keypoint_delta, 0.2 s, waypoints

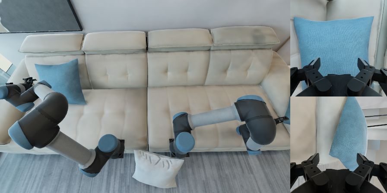R 1015 967 359, 96 22 19, 21 -98 4, 85. L -875 799 604, -10 72 69, -2 -70 72, 85. Camera 1516, -2 85 53, 100 3 0

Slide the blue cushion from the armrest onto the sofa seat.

R541507509510484500495481497 L404544529504478509506491523
